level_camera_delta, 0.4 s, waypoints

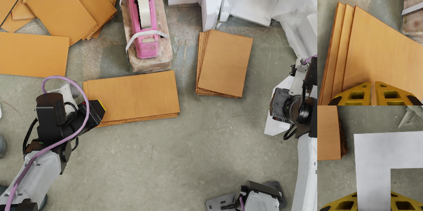R 288 779 183, 9 94 33, 97 0 -26, 21. L -160 916 209, 44 69 58, 72 -66 23, 4. Camera 953, 0 97 23, 100 0 0

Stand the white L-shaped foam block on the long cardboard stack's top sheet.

R498496499499499500490 L500507494496500500499
